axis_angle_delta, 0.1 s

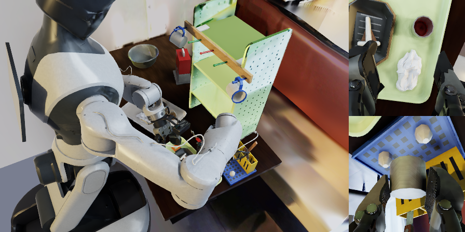R 442 -311 89, 20 1 -98, 55 82 12, 40. L 243 -179 132, 10 -61 -79, -91 -37 16, 59. Camera -40 -735 1077, 31 57 -76, 88 -47 0

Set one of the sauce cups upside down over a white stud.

right position: 0.6 -2.0 -0.1; rotation: -0.87 -0.44 0.24 6.3; gripper: 0.0
left position: -2.4 -0.6 -2.6; rotation: 0.13 -0.84 -0.53 5.9; gripper: 6.0
